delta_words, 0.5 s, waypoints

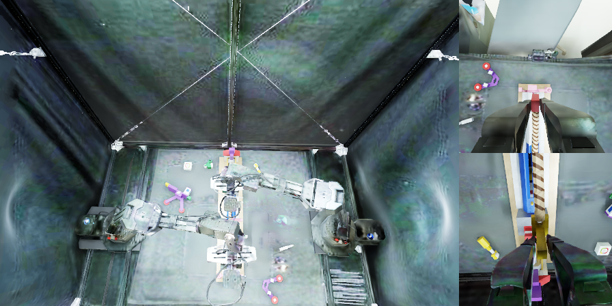R 24 1002 338, 0 100 2, -100 0 0, 9. L 25 943 39, 0 90 -44, -100 0 -1, 9. Camera 1216, 2 89 45, 100 -2 0

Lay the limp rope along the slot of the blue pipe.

R right 5 up 2 away 6 tipaway 6 close 9 L right 3 down 23 near 2 tipaway 5 close 9
